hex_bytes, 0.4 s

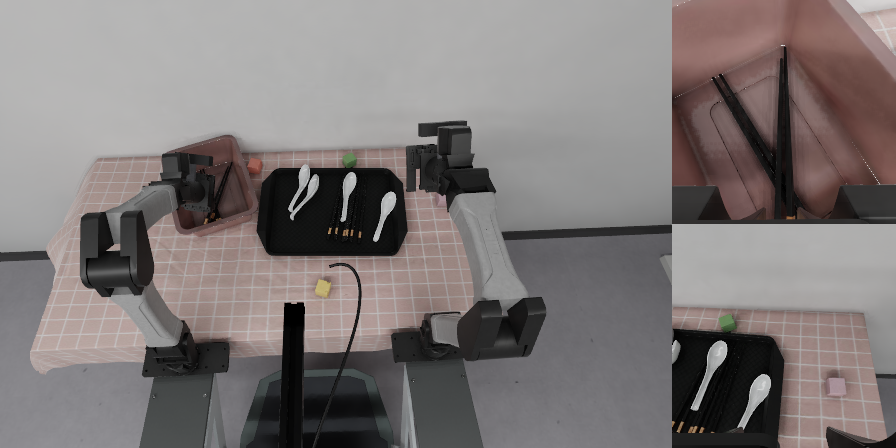R 215 738 521, -5 68 73, 100 -1 8, 73. L -366 932 566, 9 82 57, 99 -1 -15, 27. Camera 979, 0 88 48, 100 0 0

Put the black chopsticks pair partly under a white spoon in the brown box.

8008008008008008000499C286E61A80790681EA32
